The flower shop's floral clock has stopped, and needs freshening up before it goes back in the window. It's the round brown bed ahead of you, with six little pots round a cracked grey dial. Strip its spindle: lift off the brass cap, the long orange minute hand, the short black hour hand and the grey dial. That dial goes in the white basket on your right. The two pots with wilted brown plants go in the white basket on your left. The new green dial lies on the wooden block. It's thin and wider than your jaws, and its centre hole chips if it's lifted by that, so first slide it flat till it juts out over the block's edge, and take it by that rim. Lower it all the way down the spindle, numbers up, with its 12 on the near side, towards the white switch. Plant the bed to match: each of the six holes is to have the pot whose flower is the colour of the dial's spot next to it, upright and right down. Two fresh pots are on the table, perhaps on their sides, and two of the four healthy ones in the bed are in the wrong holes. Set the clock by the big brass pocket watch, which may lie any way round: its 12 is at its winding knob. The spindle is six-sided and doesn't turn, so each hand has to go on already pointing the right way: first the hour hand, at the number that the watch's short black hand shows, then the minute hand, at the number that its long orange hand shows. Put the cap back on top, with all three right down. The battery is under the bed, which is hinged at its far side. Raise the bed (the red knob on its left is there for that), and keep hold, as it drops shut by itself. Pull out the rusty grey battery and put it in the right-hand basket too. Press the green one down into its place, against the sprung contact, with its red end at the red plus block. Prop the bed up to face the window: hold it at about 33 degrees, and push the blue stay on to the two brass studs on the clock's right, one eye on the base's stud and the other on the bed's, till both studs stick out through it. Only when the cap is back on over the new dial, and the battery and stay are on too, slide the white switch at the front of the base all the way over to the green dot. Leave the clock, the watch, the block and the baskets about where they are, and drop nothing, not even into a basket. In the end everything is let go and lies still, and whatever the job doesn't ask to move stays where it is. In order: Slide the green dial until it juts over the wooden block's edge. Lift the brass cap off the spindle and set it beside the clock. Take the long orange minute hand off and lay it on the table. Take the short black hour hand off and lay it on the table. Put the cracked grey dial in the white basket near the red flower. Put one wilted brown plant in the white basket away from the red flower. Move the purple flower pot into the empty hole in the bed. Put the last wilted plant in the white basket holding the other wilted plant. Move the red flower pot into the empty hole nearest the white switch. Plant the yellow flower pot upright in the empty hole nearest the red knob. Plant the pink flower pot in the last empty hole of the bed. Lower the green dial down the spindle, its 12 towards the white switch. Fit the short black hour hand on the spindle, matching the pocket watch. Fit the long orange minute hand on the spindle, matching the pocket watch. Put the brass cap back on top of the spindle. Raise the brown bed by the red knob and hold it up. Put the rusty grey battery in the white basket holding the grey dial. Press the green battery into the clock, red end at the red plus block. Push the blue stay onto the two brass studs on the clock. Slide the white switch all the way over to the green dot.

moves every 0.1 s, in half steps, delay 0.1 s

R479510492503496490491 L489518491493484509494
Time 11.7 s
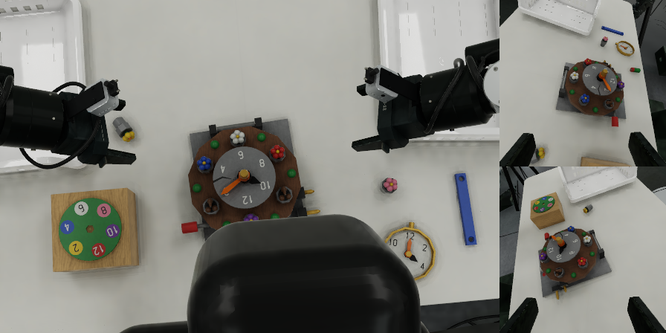C579 R542734316424565499514518597090e609685257 L448734310575566504525478406089e392681243

R459522484504490478491 L477534484485468517494
R432530474507484466481 L464552471480458524488
R414536469512480459485 L459558466478452528491
R401536463512476457477 L457560462476452528487
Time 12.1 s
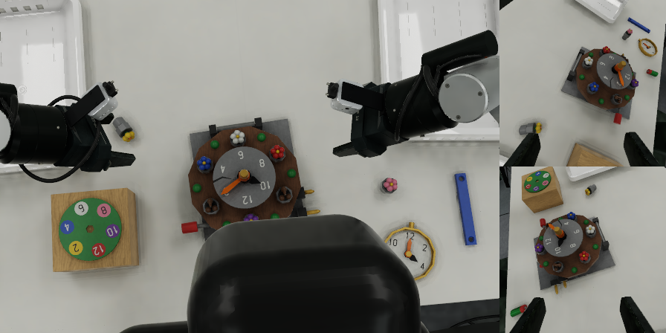C579 R533741312439579497511513599071e605685262 L443742307563576515553472419078e389678238

R399538465512476457483 L459560464476452528491
R395536465512474457478 L461558465476452528487
R393536463510474455485 L461558465478452528491
R396534467510476459488 L461556469478452528489
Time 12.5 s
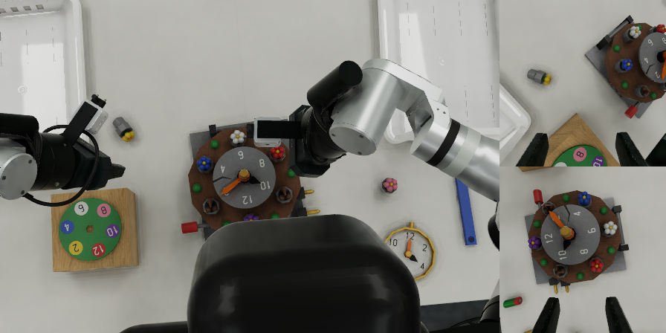C579 R514751305471596496498504600042e588688274 L434754300538590519584475452061e386674234

R400532467511478461494 L465554469476454528493
R424526473509484469500 L468554471478452528493
R440518479504486478500 L468556473478452526500e525546512
R473508492503494488500 L476546478480462520500
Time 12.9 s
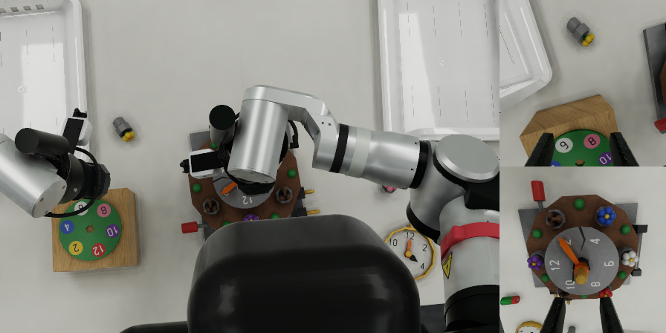C579 R499757299495600499487500599033e563690281 L426765295514598513598488487051e388677236

R488500497 L483536483485468515500
L493518493493484509500
L500504498
hold
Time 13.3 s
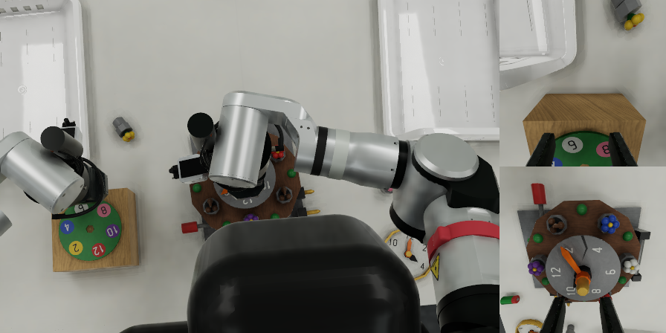C579 R495758298500600500484500599033e557690282 L421772291500600503599500510050e392684238

hold
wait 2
L500508502
L500514502
L502518500
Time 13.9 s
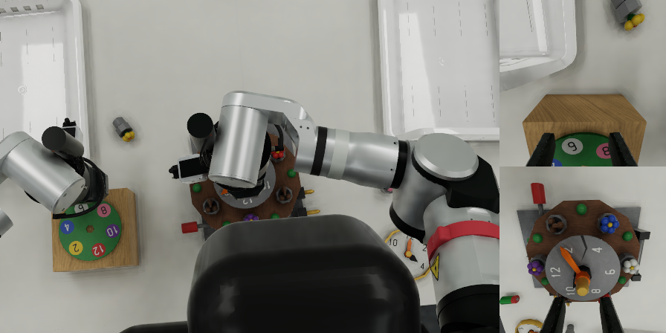C579 R495758298500600500484500599033e557690282 L421773291500600504599500510050e392684238

L502518500
L502518498
L502518498
L500514498
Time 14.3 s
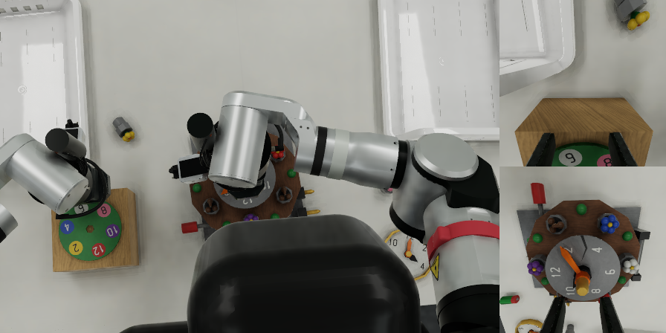C579 R495758298500600500484500599033e557690282 L421776291500600504600500510050e393686238

L500508498
L500506498
L500506498
L500506498
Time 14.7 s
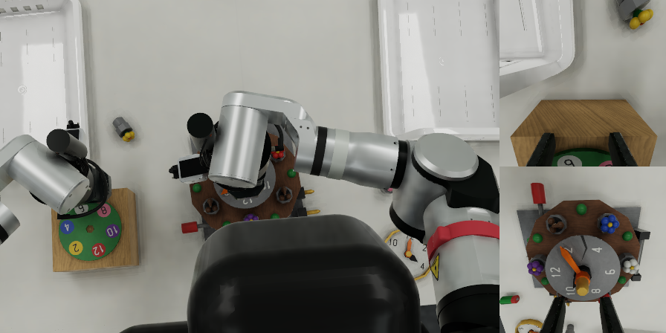C579 R495758298500600500484500599033e557690282 L421778291500600504600500510050e394687238

L500504498
L500504498
L500506498
L502506498
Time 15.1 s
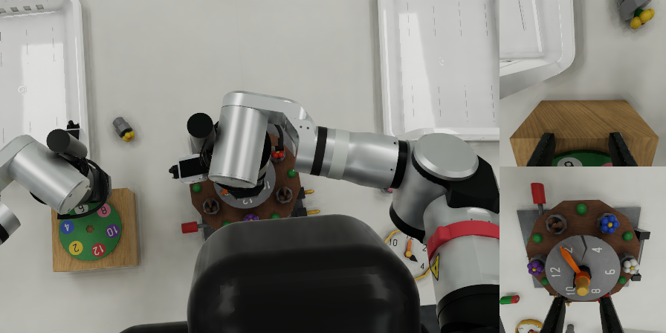C579 R495758298500600500484500599033e557690282 L421778291500600504600500510050e394687238

L500504498
L500504498
L500506498
L500506498
L500500500
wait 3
L500500498
L500498496
L501498484
L500500474
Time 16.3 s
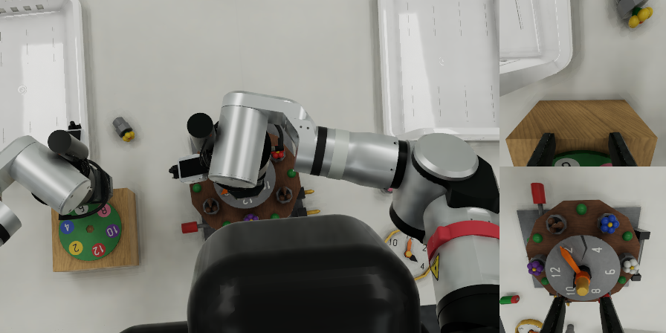C579 R495758298500600500484500599033e557690282 L422778291500600504600499510049e394687238

L499502470
L501500468
L501500466
L501502466
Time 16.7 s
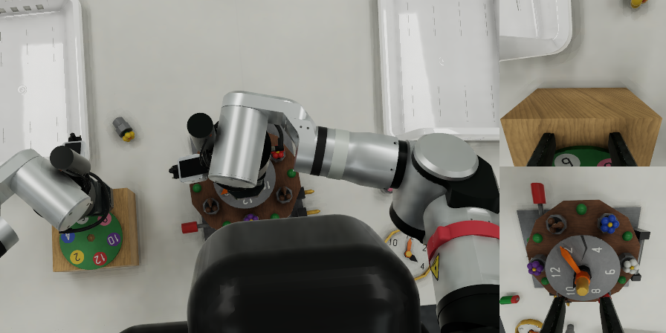C579 R495758298500600500484500599033e557690282 L422778285500600504599500510049e392686235

L499502466
L499500468
L500500480
L499500492
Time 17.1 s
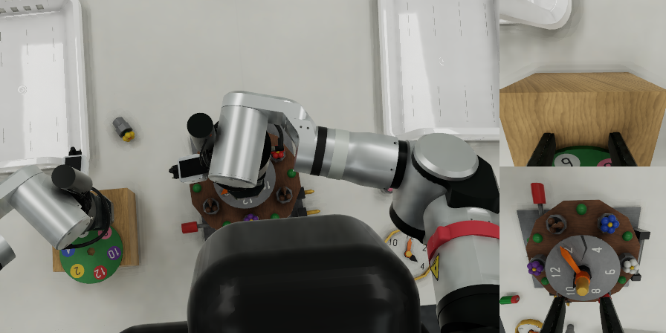C579 R495758298500600500484500599033e557690282 L423778279500600504600500510049e390685231

hold
hold
R502516500 L498486502
R504534500 L497472506
R504540496 L497468510
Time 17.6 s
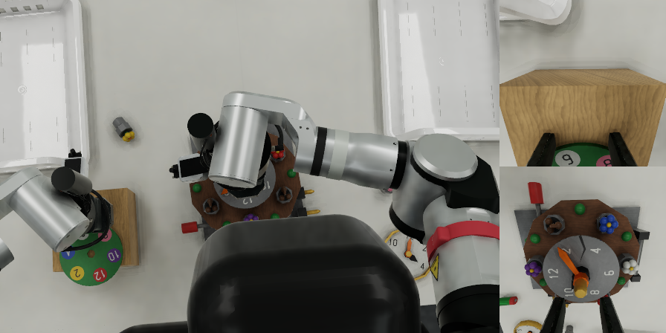C579 R495760299500600501484499599033e557690281 L423777278500600503600500510049e389684231

R502536496 L499468514
R500524498 L499482508
R500516496 L497494506
R500508498498498502467
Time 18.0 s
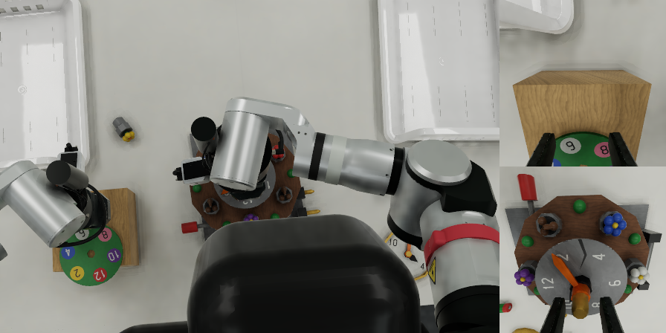C579 R496766299501600501484499599033e556692280 L423772280500600503600500510049e388682231

R500504498498498502467
R500502498500500500483
R502502500500500500484
R502502500500500500484
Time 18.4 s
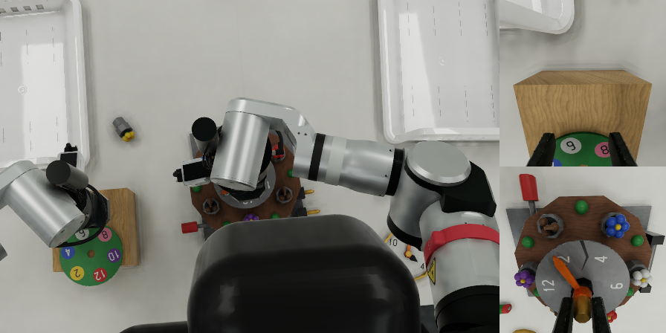C579 R496766299500600500483500599016e556692280 L422772280500600503600500510049e388681231

R500500500500500500484
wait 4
R502480500 L510486503502520498500
R502458500 L516472503504538496500
R529464509500520500490 L524462504504552494500
R557482519502540502490 L526458502506560497500
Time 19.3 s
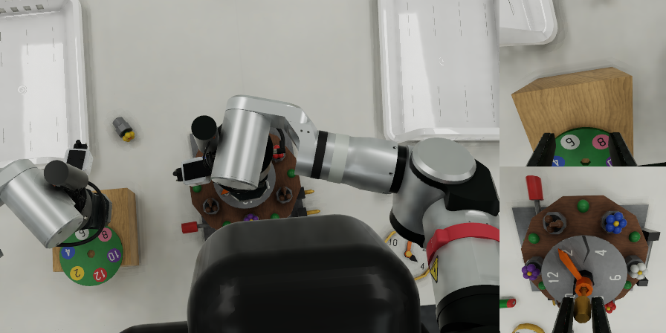C579 R497762299500600500487500599016e559692280 L425768280503600505599498490049e387678232

R588522524500556500490 L526456504508562497500
R600550525498566500490 L526458502506562495500
R605568521498568500490 L526456506506562495500
R603572521498566498490 L526456506506560497500
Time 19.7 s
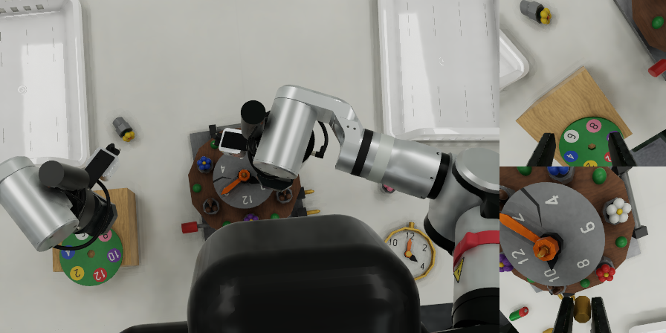C579 R514767304499600501529500596016e571694277 L431759281510599508583496445049e385671233

R601578519498564498490 L526456506506560497500
R595582520498562500490 L526456504506562495500
R583582515498554500490 L526456506506562495500
R573580512498546498490 L526456506506560497500
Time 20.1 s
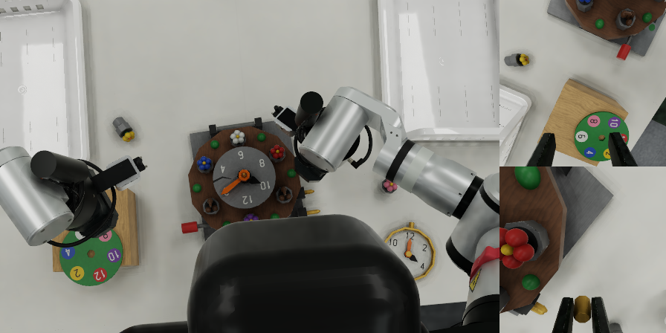C579 R534784309500600501569500572016e579699270 L436750282517598506549497413049e384666236

R540566505498528500490 L522464506504548496500
R514554501500512500490 L518470506504538496500
R498534500 L508484503502520498500
R496522496 L502496500
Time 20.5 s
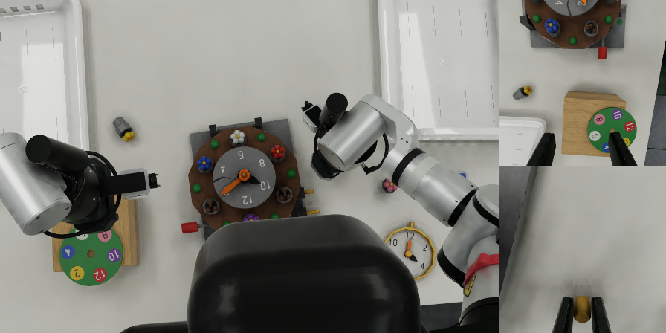C579 R542796311500600501581499559016e578702267 L440743283521598503517499402049e384662238

R496510498
R496502498
hold
hold
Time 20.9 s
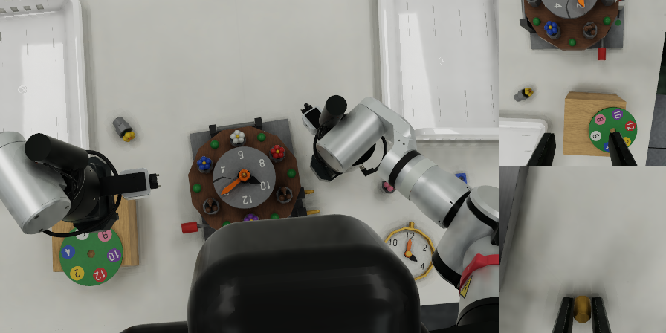C579 R542798310501600500581499558016e576703266 L440743283521598503516499401049e384662238

R498500500500500500514
R498500500500500500511
R498500500500500502508
hold
hold
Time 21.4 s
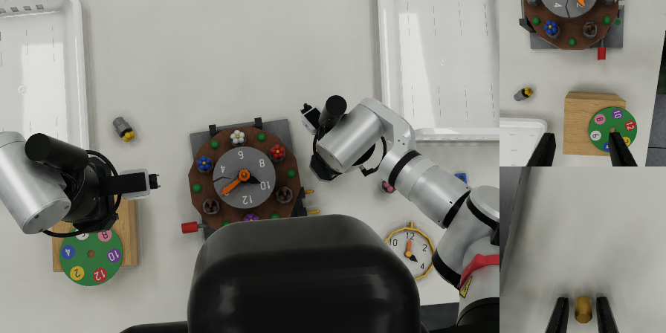C579 R541798310500600500581500558026e577703266 L440743283521598503516499401049e384662238

hold
R498470500
R494442499500504500500
R470416495500530500500
R445402487500554500500
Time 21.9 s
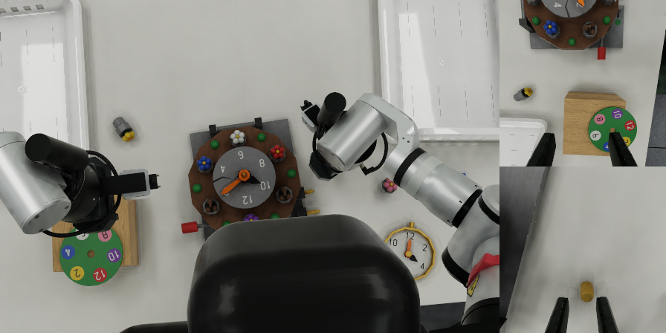C579 R540790309500600500585500553026e579702267 L440743283521598503516499401049e384662238

R425408484502562502505
R419418483502566502505
R413430481500566502505
R411438482502566502500
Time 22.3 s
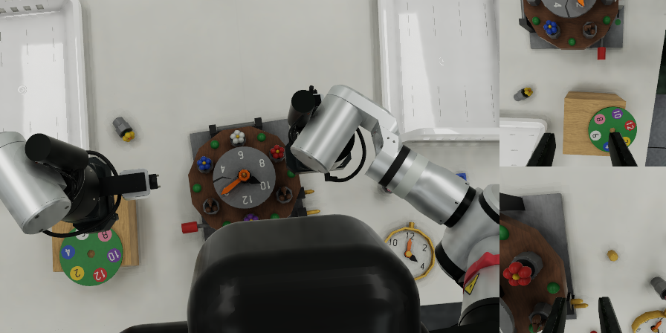C579 R526772305501600499600499505031e576702267 L440743283521598503516499401049e384662238

R411448480502566502500
R410456478500566502500e439502513
R412470478500568502500e437496513
R415482483502566500500
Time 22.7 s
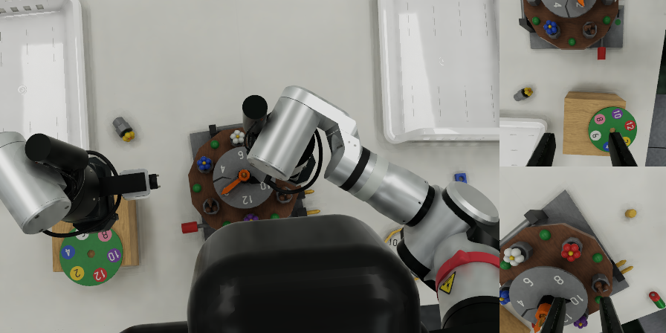C579 R509763301500600499588499453033e564704268 L440743283521598503516499401049e384662238

R427496482500554502500
R437504483500544502500
R469504491500524500500e481490510
R488500495e501488516
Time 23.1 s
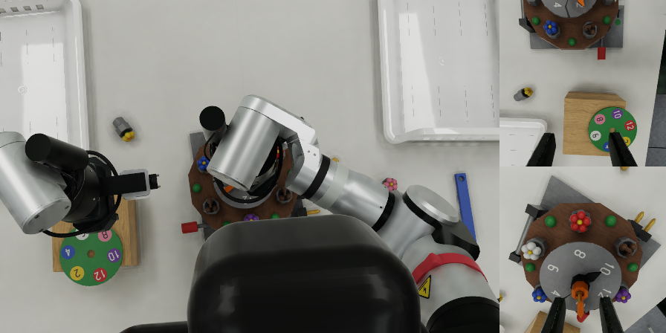C579 R496762298500600500564500423033e553705267 L440743283521598503516499401049e384662238

R505500508
hold
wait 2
R498522502
R496544502
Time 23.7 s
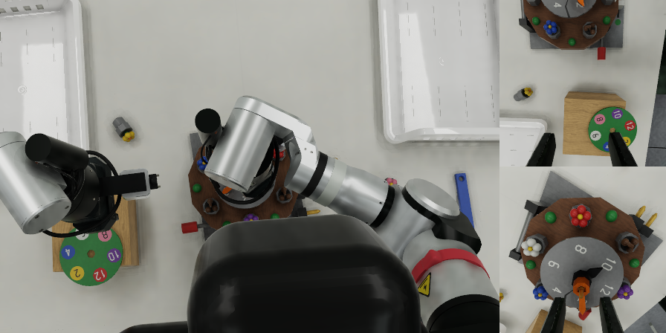C579 R495763298500600500563500423033e553704269 L440743283521598503516499401049e384662238

R500540498
R502526496e507488515
R500512496498500500467e509486517
R505502506502498498467
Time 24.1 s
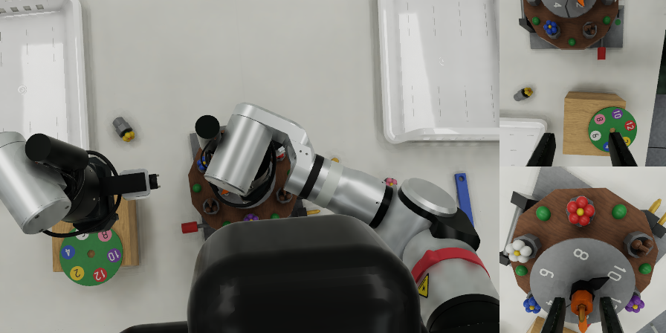C579 R495770298499600499563500423026e553704269 L440743283521598503516499401049e384662238

R502500502500500500481
R502500502500500500480
R502500500500500500480
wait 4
R500478502
R500456502
R508448499500496500490
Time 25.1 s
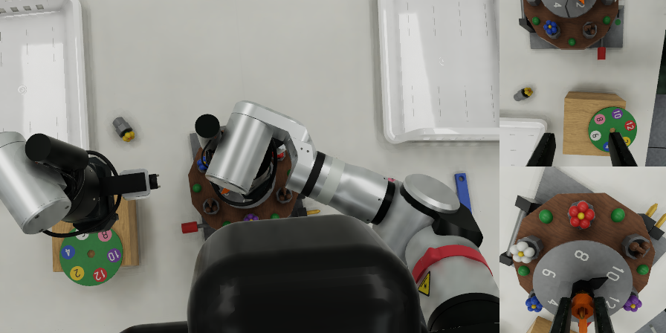C579 R495767298500600499564500423020e554702271 L440743283521598503516499401049e384662238

R515448493500490500490e529472531
R552484476500470500490e570478522
R587518467504450500490
R608550453500448498490
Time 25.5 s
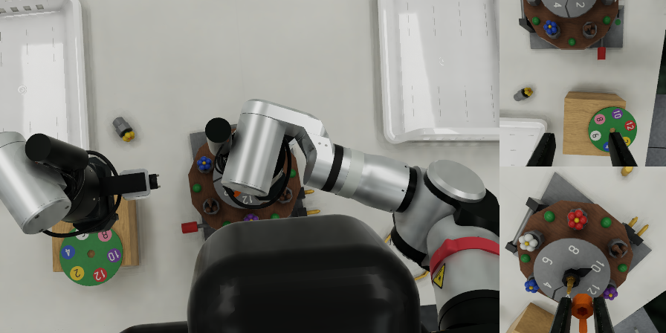C579 R502760295499600500576501435020e564699274 L440743283521598503516499401049e384662238

R607560449498448498490
R605566449498450498490
R603568451498450498490
R601574450498452498490
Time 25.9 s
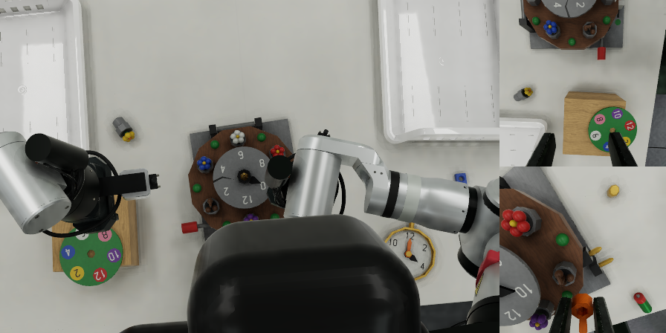C579 R522772286499600501595501470020e584698268 L440743283521598503516499401049e384662238

R598576452498454498490
R586576455498460496490
R578576460498464496490
R546564474498478498490
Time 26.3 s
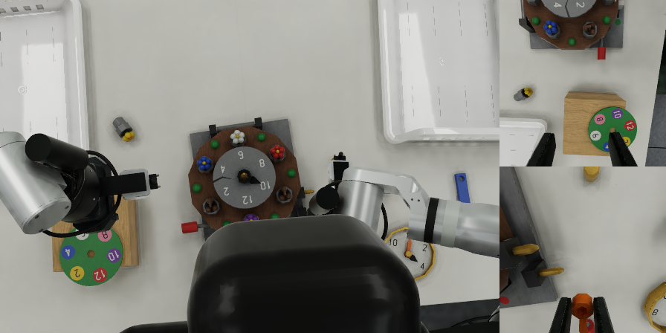C579 R540788278500600501600500504020e596697261 L440743283521598503516499401049e384662238

R523554486498494498490
R501536492
R497524492
R496512496
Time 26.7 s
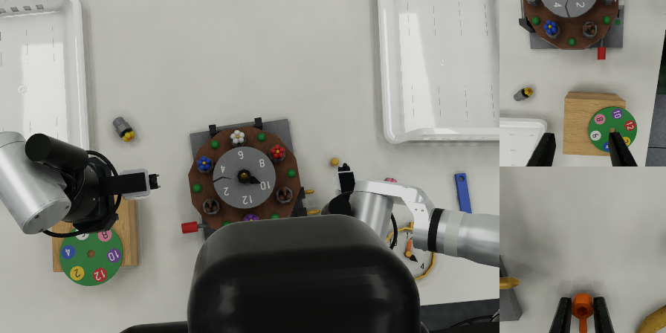C579 R545797276501600501600499510020e596698258 L440743283521598503516499401049e384662238

R496504496
R496502496
R496502496
R496502496
R496502496
R498502496
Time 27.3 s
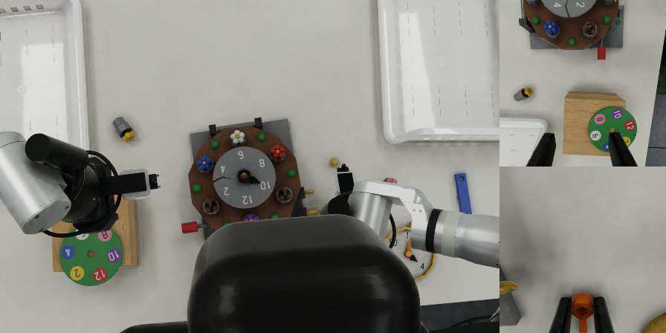C579 R545798276501600500599499510020e596699258 L440743283521598503516499401049e384662238

hold
hold
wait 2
R500500500500500500514
R500500500500500500511
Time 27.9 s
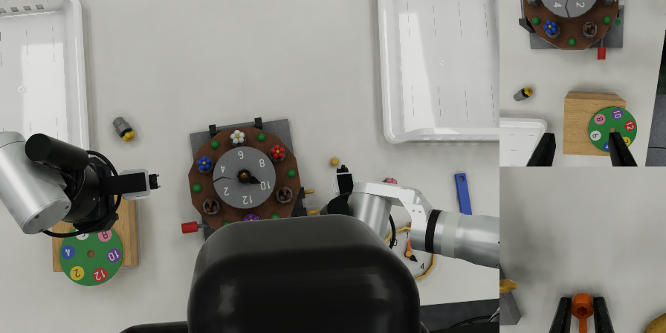C579 R545798275500600500599500510021e596699258 L440743283521598503516499401049e384662238

R500500500500500500508
hold
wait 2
R500476500
R498450502
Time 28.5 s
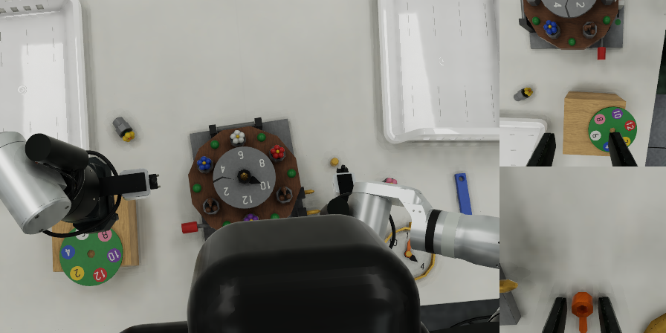C579 R545798275501600500599499510030e596698259 L440743283521598503516499401049e384662238

R470432520500480500500
R445424535502462502500
R420424545504454502505
R414428547502450502505
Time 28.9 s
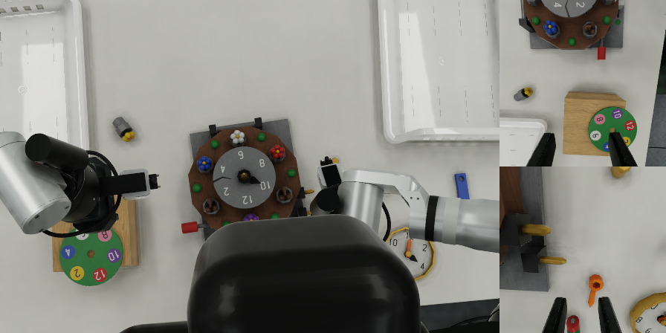C579 R538785278501600499596499528031e594694265 L440743283521598503516499401049e384662238

R404432548502444502506
R405436552502444500500
R401440550502444502500e417484549
R399444552504442502500e414482541
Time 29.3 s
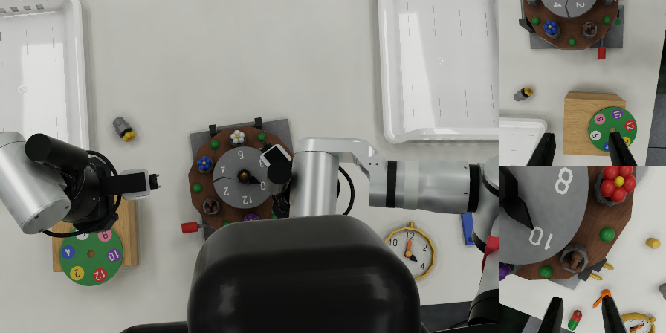C579 R520772287501600499576500565037e580690277 L440743283521598503516499401049e384662238

R402454548502444502500
R404460548502446502500
R425472538502460502500
R443482527502472500500
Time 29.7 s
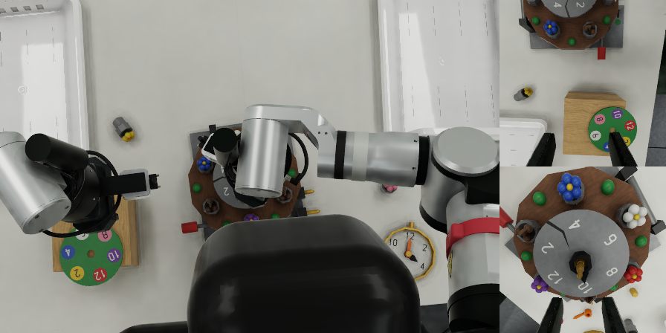C579 R501764296500600500544500590037e563687283 L440743283521598503516499401049e384662238

R473492514500486500500
R488496505
hold
hold
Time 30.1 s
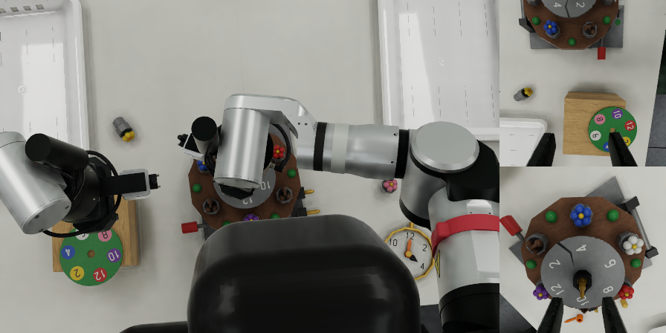C579 R496762298500600500535500594037e557685284 L440743283521598503516499401049e384662238

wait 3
R500518500
R500536500
R504546496
R502546496
